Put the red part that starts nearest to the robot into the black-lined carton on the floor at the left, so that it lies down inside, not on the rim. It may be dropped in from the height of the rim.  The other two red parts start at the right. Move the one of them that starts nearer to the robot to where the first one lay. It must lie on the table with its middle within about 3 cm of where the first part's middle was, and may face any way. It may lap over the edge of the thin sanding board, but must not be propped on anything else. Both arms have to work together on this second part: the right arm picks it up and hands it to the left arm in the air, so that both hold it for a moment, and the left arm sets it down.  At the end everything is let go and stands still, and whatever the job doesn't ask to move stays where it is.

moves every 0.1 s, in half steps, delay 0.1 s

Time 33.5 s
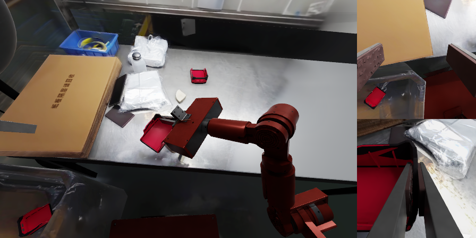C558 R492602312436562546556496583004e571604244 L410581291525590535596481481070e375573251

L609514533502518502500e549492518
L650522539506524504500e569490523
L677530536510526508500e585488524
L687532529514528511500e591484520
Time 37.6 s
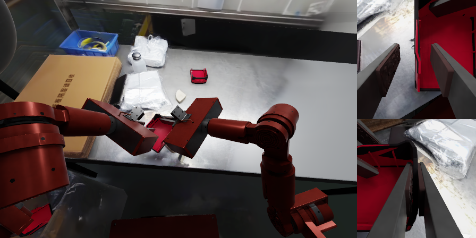C558 R492602312436562546556496583004e571604244 L480604304528586542583500444033e409578253

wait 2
L500500500500500500467
L500500500500500500467
L500500500500500500484
hold
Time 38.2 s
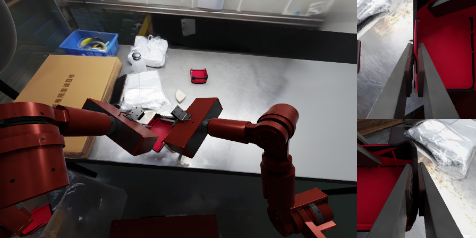C558 R492602313436561546556496583004e571604244 L480604304528586542583500444004e409578253

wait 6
R500500500500500500521
R500500500500500500521
R500500500500500500510
hold
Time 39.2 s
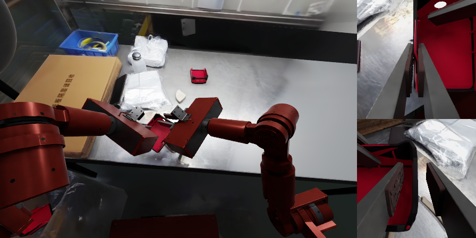C558 R492602313436561546556496583024e571604244 L480604304528586542583500444004e409578253

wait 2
R504490496
R508478492
R508474492
R508476492
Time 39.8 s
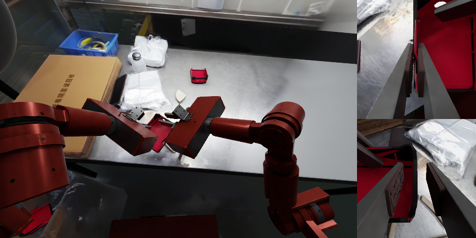C558 R493598311436562546556495583024e571603245 L480604304528586542583500444004e409578253

R506482494
R508482494
R510478492
R508474492
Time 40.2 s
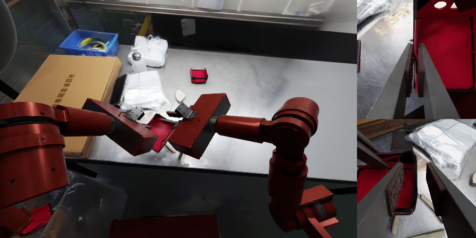C558 R495594310436562546556495583024e572601247 L480604304528586542583500444004e409578253

R508474492
R506480494
R502492498
hold
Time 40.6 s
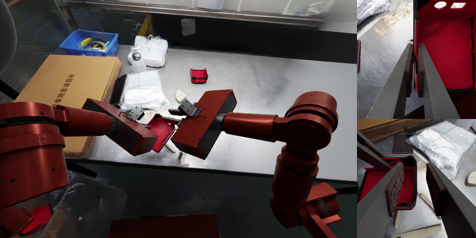C558 R496590309436562547556495583024e572599248 L480604304528586542583500444004e407579253

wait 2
L468520499498500502497e474516497
L398560489492500502497e415552484
L349584475490500504497e371572466
L373570472494500506497e393554465
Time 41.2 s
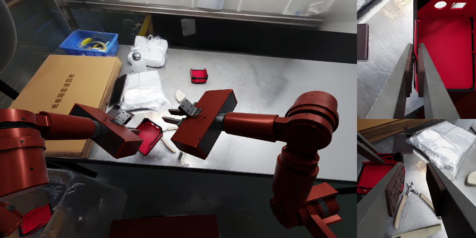C558 R496590309436562547556495583024e572599248 L461614302526588539583500444004e397585251

L445530485e455522482
L490506498
hold
hold
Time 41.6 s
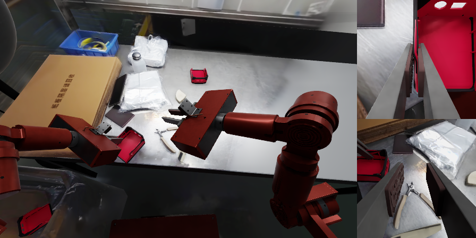C558 R496590309436562547556495583024e572599248 L454618300525589537583500444004e387591247

hold
L500504500
L500508500
L500510500
L500508500
L500508500
L500508500e510514492
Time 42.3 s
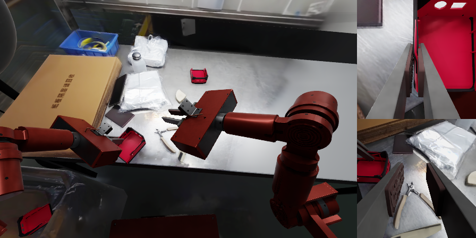C558 R496590309436562547556495583024e572599248 L454620300526589537583500444004e388592246

L500506500e512514493
L502506500
L500506500
L500506500
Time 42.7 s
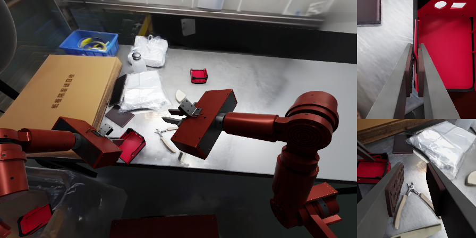C558 R496590309436562547556495583024e572599248 L454621300525589537583500444004e389594245

L500504500
L500504500
L500504500
L500504500
